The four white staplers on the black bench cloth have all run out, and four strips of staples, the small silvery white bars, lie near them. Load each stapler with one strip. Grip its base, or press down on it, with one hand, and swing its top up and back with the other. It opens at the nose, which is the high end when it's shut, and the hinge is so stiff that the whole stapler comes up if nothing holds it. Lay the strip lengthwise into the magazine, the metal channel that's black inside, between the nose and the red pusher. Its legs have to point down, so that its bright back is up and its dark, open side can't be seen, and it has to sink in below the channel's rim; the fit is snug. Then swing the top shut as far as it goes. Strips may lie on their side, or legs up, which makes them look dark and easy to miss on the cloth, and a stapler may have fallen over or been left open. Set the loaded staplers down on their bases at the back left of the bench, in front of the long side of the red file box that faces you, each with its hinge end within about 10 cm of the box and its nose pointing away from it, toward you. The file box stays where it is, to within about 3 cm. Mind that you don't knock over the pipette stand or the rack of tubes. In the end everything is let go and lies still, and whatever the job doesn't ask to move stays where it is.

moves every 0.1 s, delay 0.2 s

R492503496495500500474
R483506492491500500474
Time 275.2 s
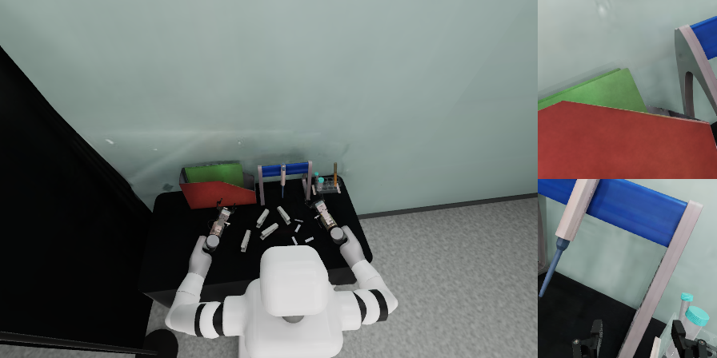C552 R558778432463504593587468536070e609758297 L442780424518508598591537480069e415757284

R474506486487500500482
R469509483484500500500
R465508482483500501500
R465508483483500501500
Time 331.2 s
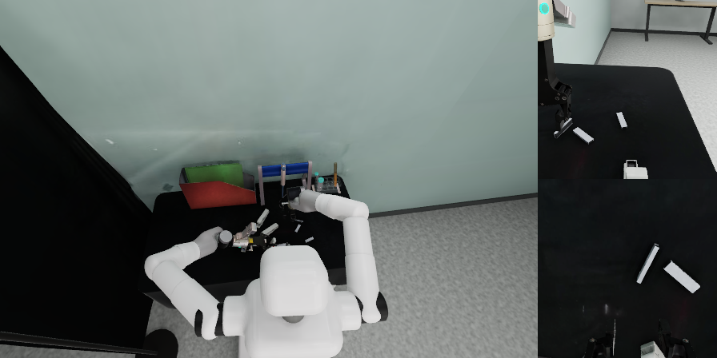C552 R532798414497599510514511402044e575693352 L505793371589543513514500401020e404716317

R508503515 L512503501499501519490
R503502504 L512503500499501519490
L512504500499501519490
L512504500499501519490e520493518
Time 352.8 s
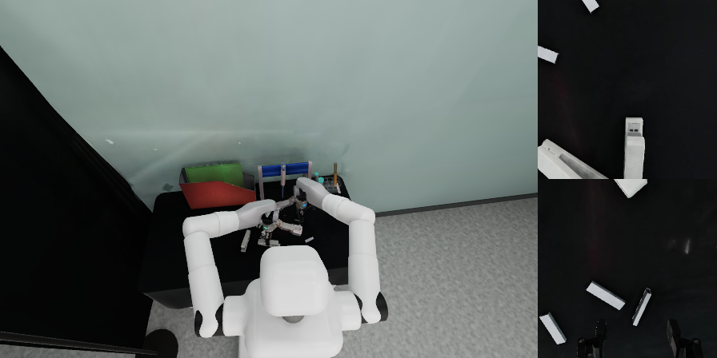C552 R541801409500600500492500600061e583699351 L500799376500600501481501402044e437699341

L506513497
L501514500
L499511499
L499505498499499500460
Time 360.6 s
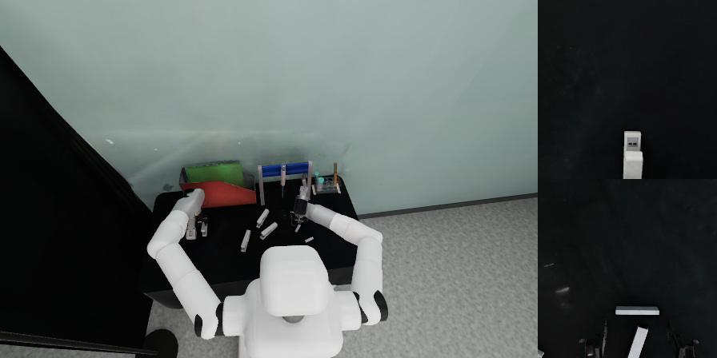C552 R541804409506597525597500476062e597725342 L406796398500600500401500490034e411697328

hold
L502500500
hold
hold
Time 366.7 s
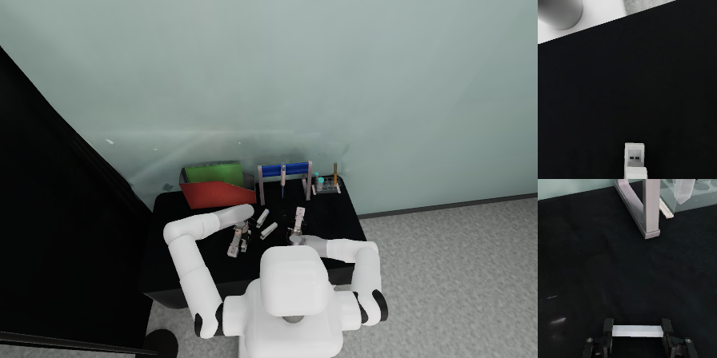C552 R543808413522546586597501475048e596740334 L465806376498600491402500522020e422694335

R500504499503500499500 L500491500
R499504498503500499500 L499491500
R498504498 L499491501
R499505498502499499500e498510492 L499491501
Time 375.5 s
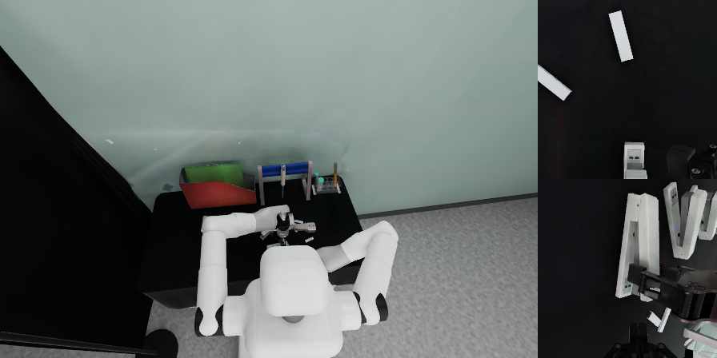C552 R529802369477568569479427565000e606713341 L515806372500600500514500401020e451703344

R493520517 L500500500500500500481e505490501
R495515509 L500500500500500500481e506488501
R497509503
R499507499
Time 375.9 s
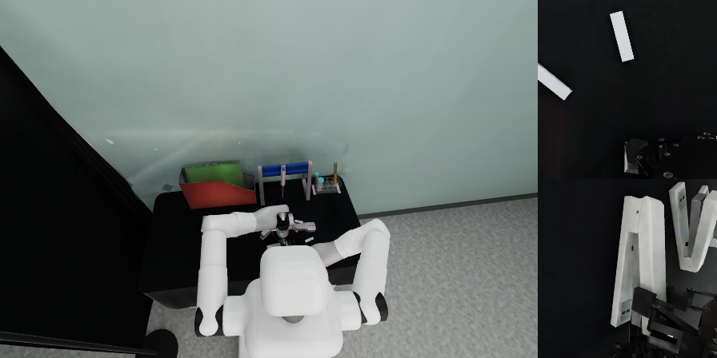C552 R525809377477568569480427565000e601715344 L514806372500600500514500401020e452702344

R500504498
R501503498
R501503498 L499495499501500492490
R501503498 L498491499502500484490
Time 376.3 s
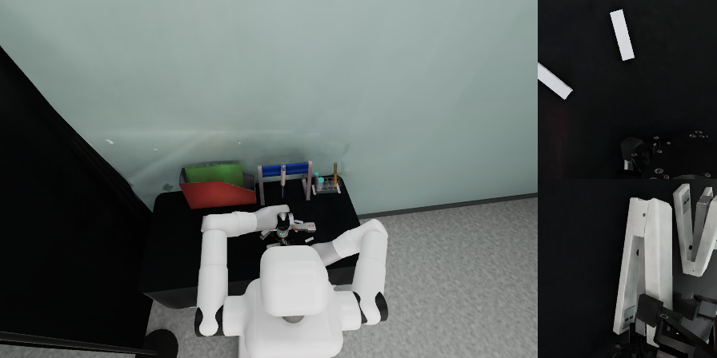C552 R525810377477568570480426565000e600716344 L514806373500600500514500401020e449701344

R501503498 L495488499501499480490e450492492
R501502497 L494488499501499480490e453494489
R501502497 L493488499502499481490
R501502497 L492488499502499481490
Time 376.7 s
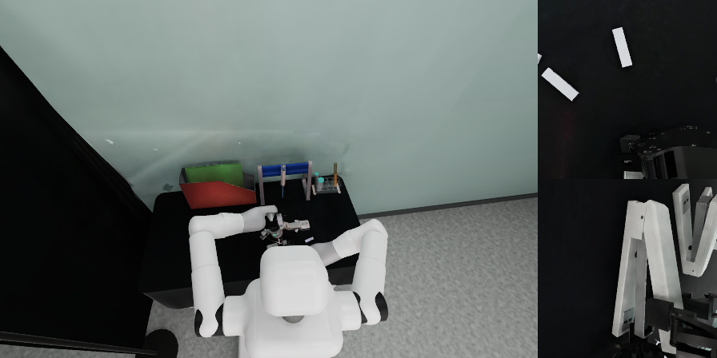C552 R525810377477568570480426564000e600716344 L514802372524597504514500401020e436700340

R501503498 L491490499501499481490
R501502498 L491490499501499480490
R501502498 L490491499502499481490
R501502498 L490492499502499481490
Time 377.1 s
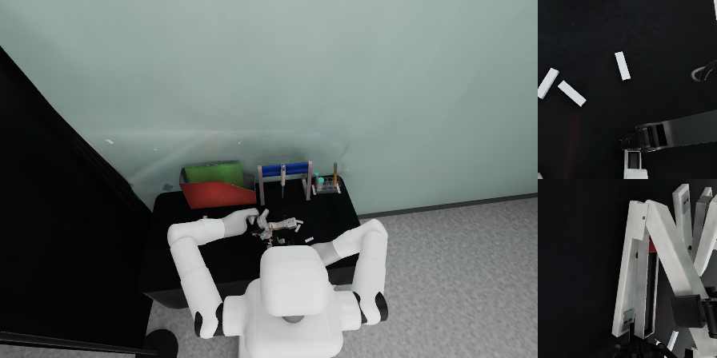C552 R525810377477568570480426564000e600716344 L511798372550586507514500401020e419701333

R501502497 L489493499501499481490
R501502497 L488493499501499480490
R501502498 L488494499501499480490
R501503498 L488496499501499481490
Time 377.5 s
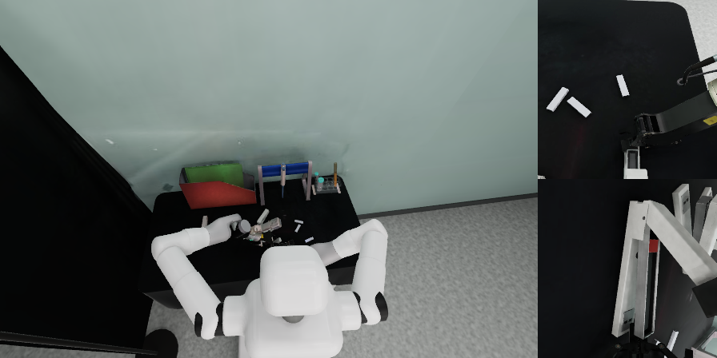C552 R525810377477568570480426564000e600716344 L508794372572569510513501401020e409706324

R501503498 L488497499501499481490
R501502498 L487497498501499481490e490523483
R501502497 L492499499500499489490e494516489
R501502497 L493501499500499490490
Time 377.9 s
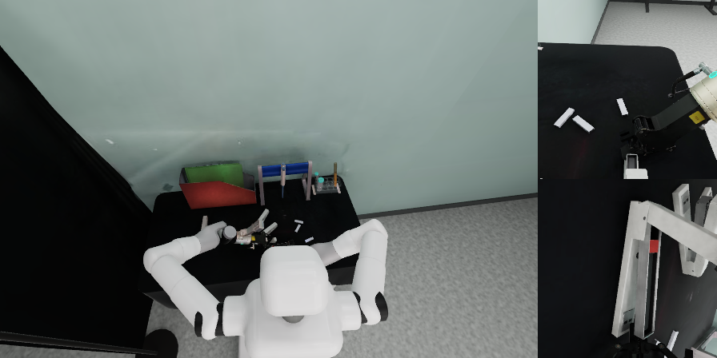C552 R525810377477568570480426564000e600716344 L503792371588546512513501401020e403712318

R502502498 L492499500501500488490
R502502498 L492500500501499488490
R502502498 L493500500501499489490
R502502499 L493500500501499488490
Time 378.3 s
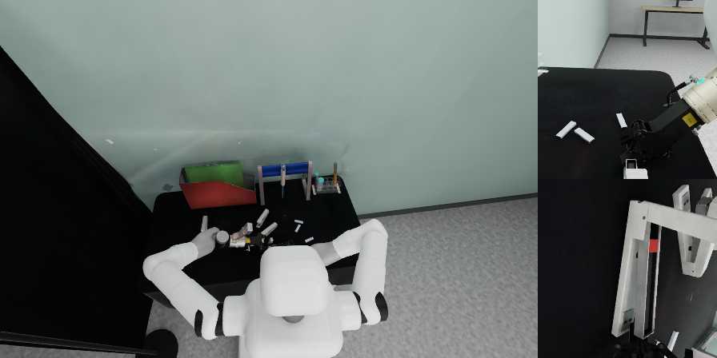C552 R525810377476568570480426565000e600716344 L501792370594533513513501401020e403718315

R502502499 L493501500501499488490
R502502499 L495501500500499492490
R502502499 L498501501500500497490
R502502499
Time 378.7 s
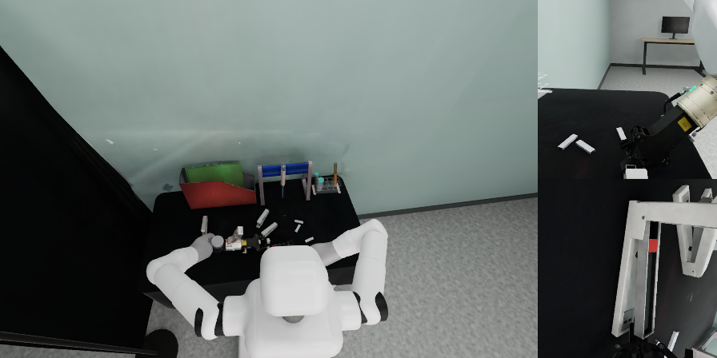C552 R525810377476568570480426565000e600716344 L498792370597518514514500401020e404723314

R502502499
R502502499
R502502499
R502502499
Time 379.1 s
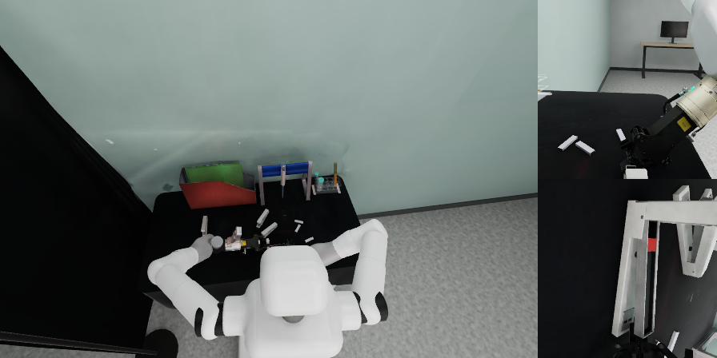C552 R525810377476568570480426565000e600714344 L498792370597518514514500401020e404724314

R502502499
R502502499
R505494496499500499500 L500499501500499500514
R508486494498499498500 L500499501500499500513
R509483502495494495522 L500500500500500500511
R508484512492490493522
R508485521492488492518
R507487523493488492505e498459501
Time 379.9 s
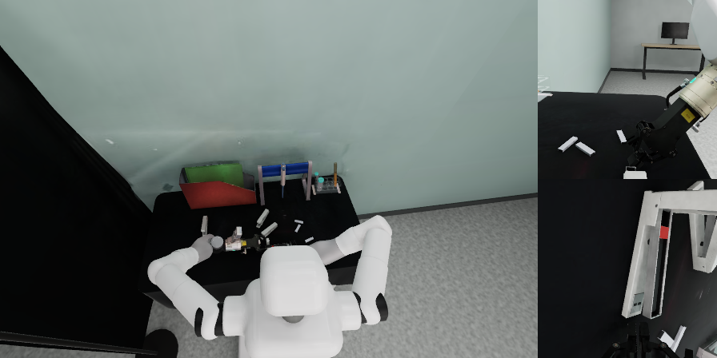C552 R529808375477577560470436571018e601705345 L498791370597517514514500401031e404724314

R508489525493488492500e500470498
R507492524491489493500
R507492525492489492500
R507492525492488492500e494486500
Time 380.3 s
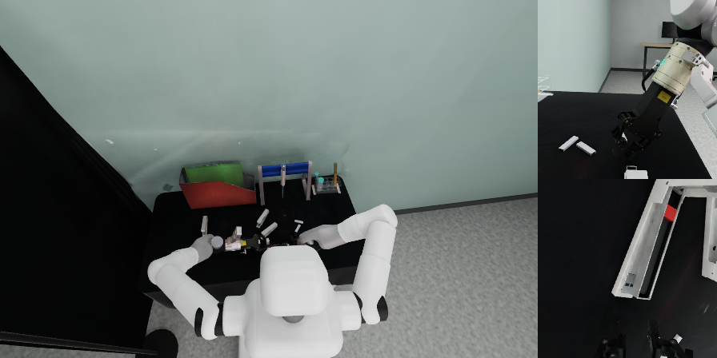C552 R532807380478588542450453573022e599691346 L498791370597517514514500401031e404724314

R507494524492488492500e497495500
R506494524491489493500
R504495522491489493500
R505495525492489492500e489508506
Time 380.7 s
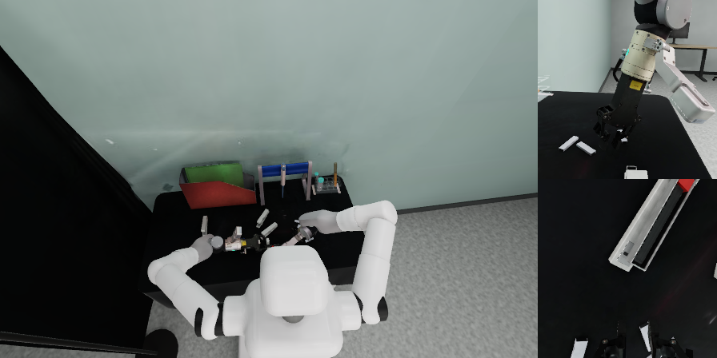C552 R536806387484596524433471569022e596686347 L498791370597517514514500401031e404724314

R503497517496493495500e500514502
R498498513496495498500
R500499511494493496500
R500497515495493496500
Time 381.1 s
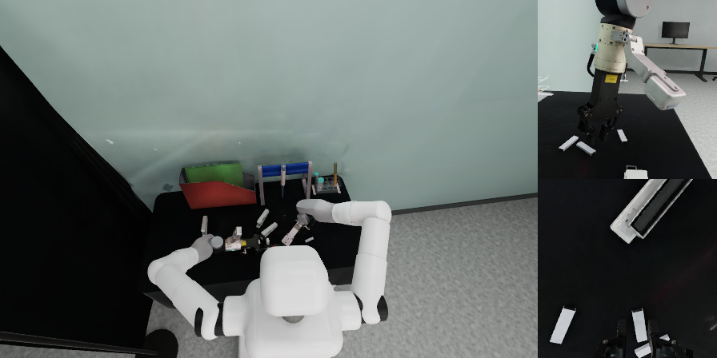C552 R538806392491599513423485562022e592688348 L498792370597517514514500401031e404724314

R498498510498496498500e502516501
R499498509498496498500e505519500
R498499506496496499500
R499498510497496498500
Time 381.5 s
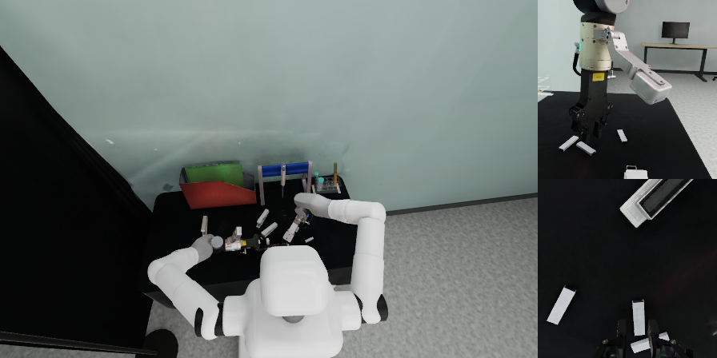C552 R539806396496600506418494557022e589692350 L498792370597517514514500401031e404724314

R499498510497495498500
R499498509497495498500
R498499506e496509501
R496499504e501507500
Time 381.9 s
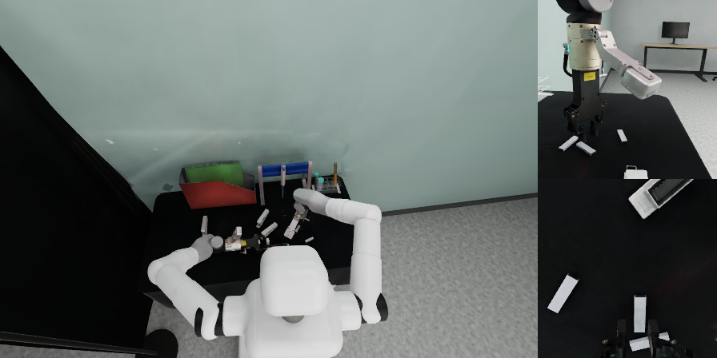C552 R540805399500600500414500552022e587695350 L498792370597517514514500401031e404724314

R496499502
R498498503
R498498502
R498498502
